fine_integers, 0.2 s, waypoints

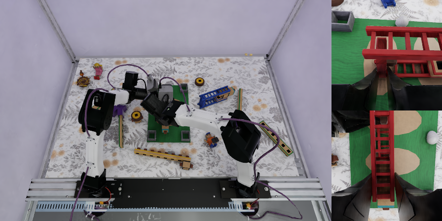R 313 29 97, 71 1 -71, 1 -100 -1, 31. L 424 42 36, 3 -96 -26, -100 -3 1, 11. Camera -169 11 944, 51 1 -86, 1 -100 -1
31345,2935,9730,-28937,-144,-11977,3135,42378,4183,3597,14326,-13792,10816,1088

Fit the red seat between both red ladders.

31345,2935,9730,-28937,-144,-11977,0,42276,4072,3582,14791,-14162,10607,0
